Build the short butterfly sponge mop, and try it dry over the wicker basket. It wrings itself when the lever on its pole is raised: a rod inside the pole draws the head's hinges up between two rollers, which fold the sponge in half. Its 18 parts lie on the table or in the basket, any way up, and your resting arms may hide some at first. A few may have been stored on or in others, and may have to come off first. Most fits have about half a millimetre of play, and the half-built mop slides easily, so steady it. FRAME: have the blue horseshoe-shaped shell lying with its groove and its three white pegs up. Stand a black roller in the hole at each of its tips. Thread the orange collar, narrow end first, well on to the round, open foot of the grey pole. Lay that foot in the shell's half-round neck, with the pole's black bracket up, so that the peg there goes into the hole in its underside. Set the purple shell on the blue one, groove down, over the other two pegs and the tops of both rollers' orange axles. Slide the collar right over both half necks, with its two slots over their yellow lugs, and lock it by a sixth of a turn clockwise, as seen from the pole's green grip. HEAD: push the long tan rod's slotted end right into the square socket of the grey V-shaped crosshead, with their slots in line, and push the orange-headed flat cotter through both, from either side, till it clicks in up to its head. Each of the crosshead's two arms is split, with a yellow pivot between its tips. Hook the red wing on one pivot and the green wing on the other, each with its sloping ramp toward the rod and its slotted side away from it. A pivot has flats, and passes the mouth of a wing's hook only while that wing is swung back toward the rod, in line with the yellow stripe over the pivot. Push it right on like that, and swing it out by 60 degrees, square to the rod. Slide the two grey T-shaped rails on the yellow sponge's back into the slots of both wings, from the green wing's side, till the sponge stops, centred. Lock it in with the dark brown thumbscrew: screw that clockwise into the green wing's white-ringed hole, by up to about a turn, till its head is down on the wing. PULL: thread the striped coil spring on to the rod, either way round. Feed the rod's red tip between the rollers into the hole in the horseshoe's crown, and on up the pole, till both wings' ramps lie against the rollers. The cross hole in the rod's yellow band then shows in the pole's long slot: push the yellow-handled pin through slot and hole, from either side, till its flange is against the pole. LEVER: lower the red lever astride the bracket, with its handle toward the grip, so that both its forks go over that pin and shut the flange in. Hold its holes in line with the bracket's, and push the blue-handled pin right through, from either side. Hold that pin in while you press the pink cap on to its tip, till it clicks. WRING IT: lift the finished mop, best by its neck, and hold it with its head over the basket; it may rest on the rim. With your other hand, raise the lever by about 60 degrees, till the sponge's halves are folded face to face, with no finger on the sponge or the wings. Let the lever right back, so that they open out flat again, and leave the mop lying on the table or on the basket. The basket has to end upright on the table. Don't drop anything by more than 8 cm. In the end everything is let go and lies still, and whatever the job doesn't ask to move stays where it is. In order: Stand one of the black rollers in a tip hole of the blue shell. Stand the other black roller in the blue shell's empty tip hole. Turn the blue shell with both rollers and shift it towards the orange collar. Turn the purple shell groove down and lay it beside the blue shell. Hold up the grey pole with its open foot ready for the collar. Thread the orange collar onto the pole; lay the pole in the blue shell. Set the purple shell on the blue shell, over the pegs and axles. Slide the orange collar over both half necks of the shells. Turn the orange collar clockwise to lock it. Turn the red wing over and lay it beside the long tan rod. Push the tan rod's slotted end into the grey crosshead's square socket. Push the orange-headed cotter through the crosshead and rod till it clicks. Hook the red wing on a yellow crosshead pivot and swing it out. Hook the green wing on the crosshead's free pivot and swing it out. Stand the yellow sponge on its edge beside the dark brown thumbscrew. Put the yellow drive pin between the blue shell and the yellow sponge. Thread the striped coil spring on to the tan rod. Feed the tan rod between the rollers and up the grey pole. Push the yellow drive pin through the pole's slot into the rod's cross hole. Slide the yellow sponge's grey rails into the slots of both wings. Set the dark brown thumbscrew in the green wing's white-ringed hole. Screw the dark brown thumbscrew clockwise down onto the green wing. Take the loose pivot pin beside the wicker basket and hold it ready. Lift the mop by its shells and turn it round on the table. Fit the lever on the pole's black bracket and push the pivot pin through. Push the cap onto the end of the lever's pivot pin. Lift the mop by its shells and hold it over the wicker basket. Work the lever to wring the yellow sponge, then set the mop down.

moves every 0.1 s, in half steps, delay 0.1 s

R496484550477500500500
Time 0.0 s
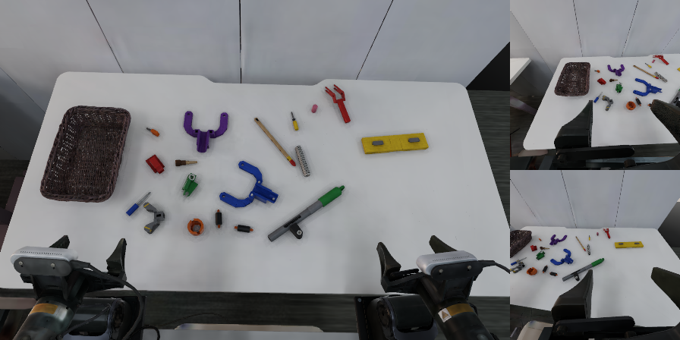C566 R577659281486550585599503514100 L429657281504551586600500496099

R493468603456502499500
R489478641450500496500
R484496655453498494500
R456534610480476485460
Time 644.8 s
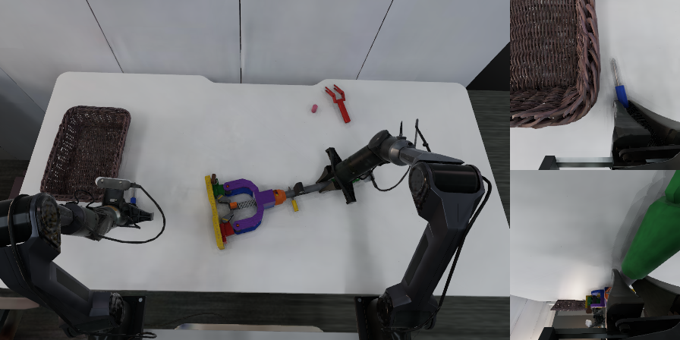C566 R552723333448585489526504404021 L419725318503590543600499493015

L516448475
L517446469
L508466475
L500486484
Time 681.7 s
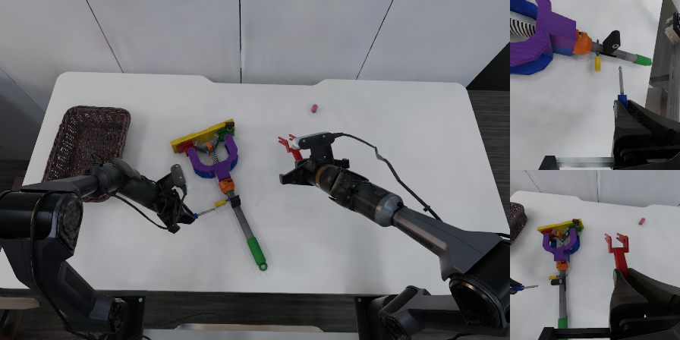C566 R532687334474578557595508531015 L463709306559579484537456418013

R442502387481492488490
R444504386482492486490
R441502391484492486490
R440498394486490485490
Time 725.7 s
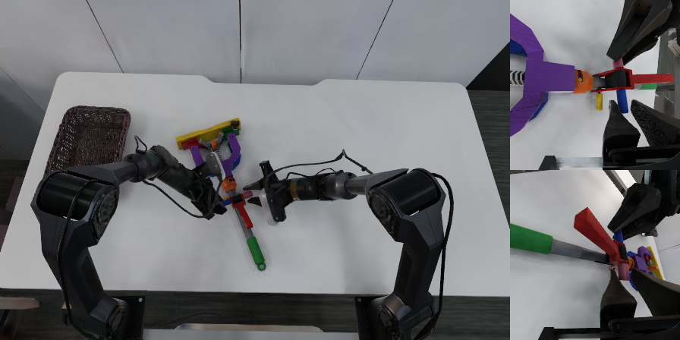C566 R499712327420559511467442575030 L483712314559579482533456417029

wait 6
R513488495 L487480505
R527478491 L474462511502498500500
R536468489 L472436522496486509533
R541464490 L477420531490474517533
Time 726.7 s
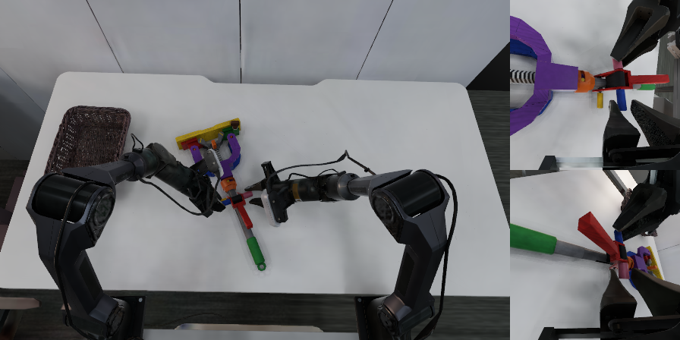C566 R501711326420560511467442575030 L481708316559579484536457417036

R527474493 L489432536479456530518
R515484496 L497450538471446539500
R506492499 L503474536469438541500
R503492497 L503490534470436543500
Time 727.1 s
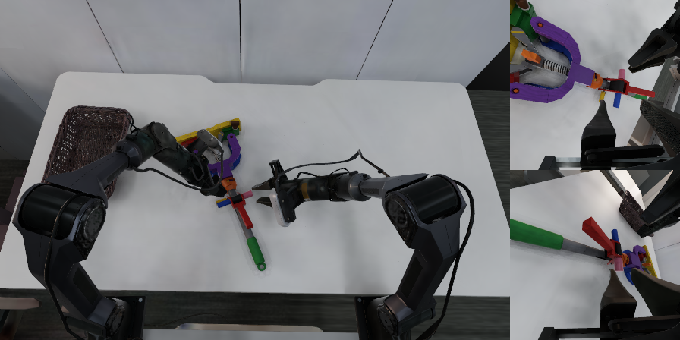C566 R505707326420559511467442574030 L481697325550586490562457434062

R503494497 L503502534474432542500
R503494497 L501510535476430541500
R501496498 L499512535481426538500
R502496500 L499512535487424536500
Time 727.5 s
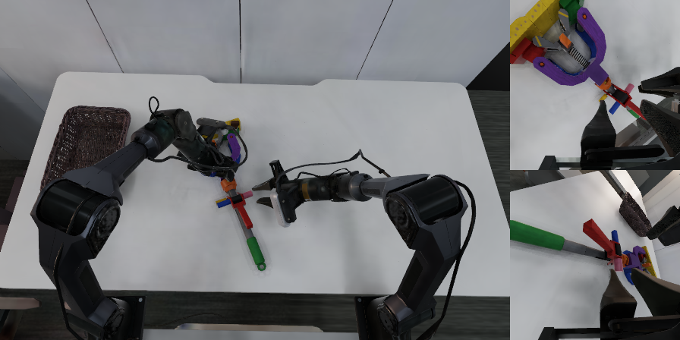C566 R505707325420559510467442574030 L483696332533594494589467470062

L499520535491424537500
L499526535493424537500
L499550535495424536500
L497568538497424538500
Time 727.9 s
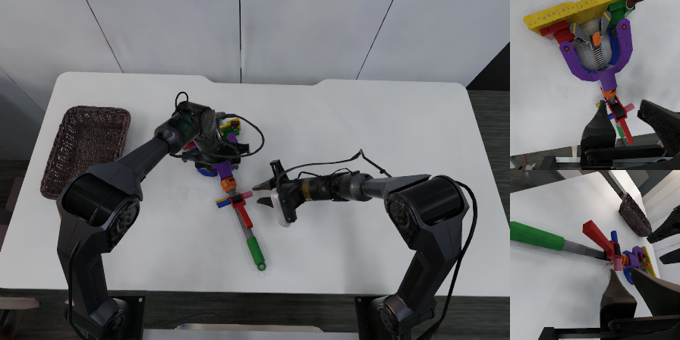C566 R505706325420559510467442574030 L485700340514599500597486518062

L494554524499448527500
L490530511500474516500
L489510505500494508500
L493502504
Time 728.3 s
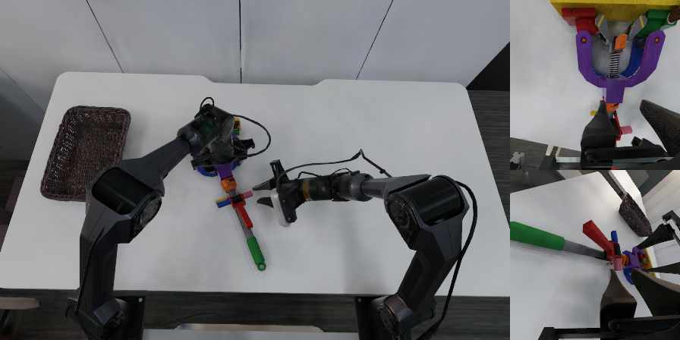C566 R505706325420559510467442574030 L485707343503600501592496540062

L492502502
L492504500
L494504500
L496504499
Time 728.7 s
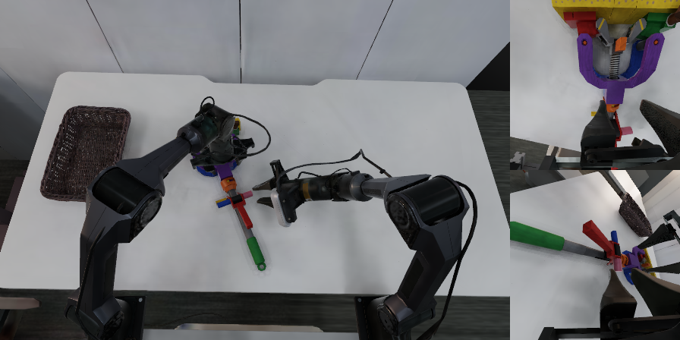C566 R505706325420559510467442574030 L484707344502600501592498539062

hold
hold
hold
L500522498
L498540499499500502500
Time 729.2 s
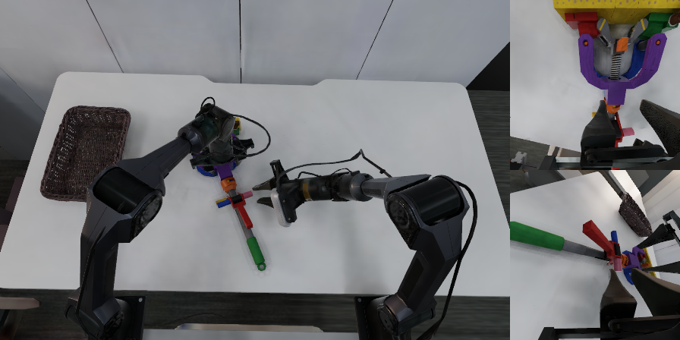C566 R505706325420559510467442574030 L484707344501600501592498539062

L497546497
L498546499
L500540500
L500532500
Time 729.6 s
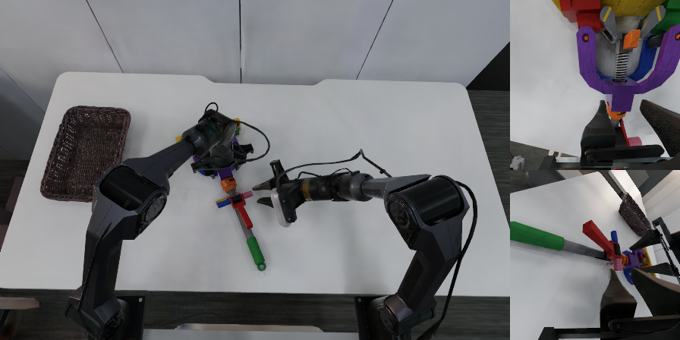C566 R505706325420559510467442574030 L483714343500600500592501539062

L500524500
L500520500
L500520500
L500522500
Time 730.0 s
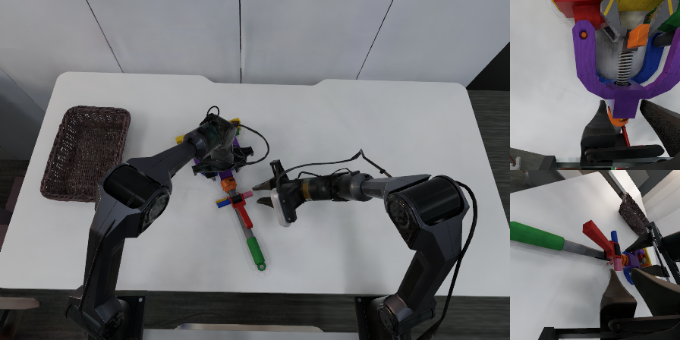C566 R505706325420559510467442574030 L483717343500600500592500539062

L500524500
L500522500
L500516500
L498510499
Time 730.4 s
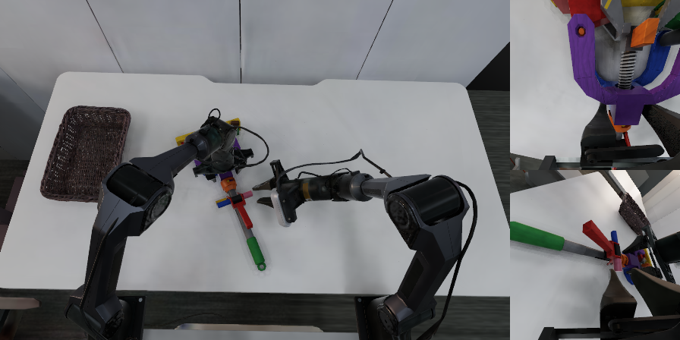C566 R505706325420559510467442574030 L483720343500600500592500539062

L498506499
L498504499
hold
hold
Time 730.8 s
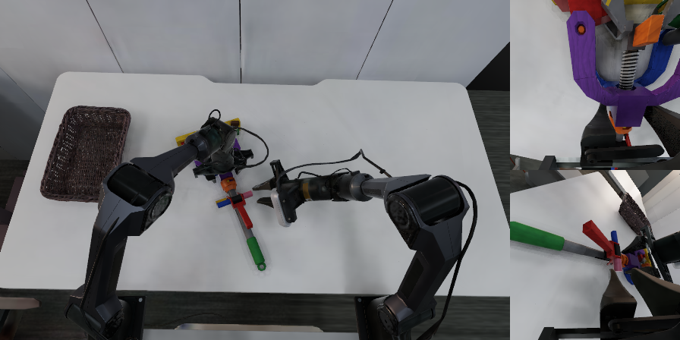C566 R505706325420559510467442574030 L483721343500600500592500539062

hold
hold
hold
L500498502500498500460
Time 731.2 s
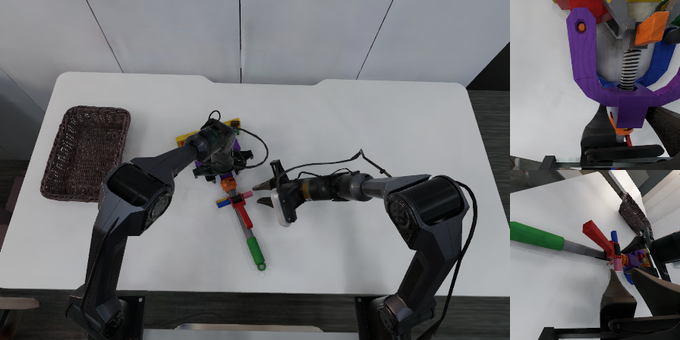C566 R505706325420559510467442574030 L483721343500600500592500539062

L500498502500498500460
L500498502500500500460
L500498500500500500466
L500498500500500500466
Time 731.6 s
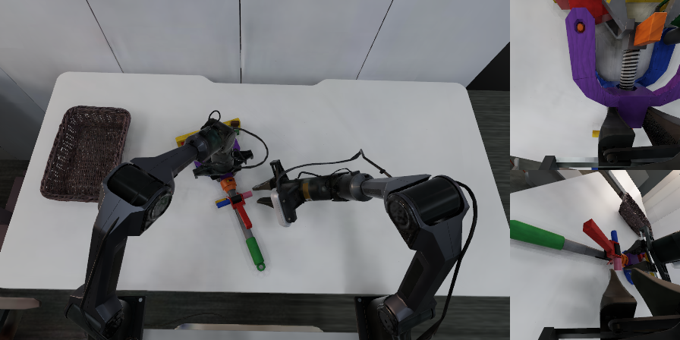C566 R505706325420559510467442574030 L483721343500600500592500539036

L500500502500500500466
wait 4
R520482497
R542464495
R554450492 L500478500
R555444488500500502500 L500454500
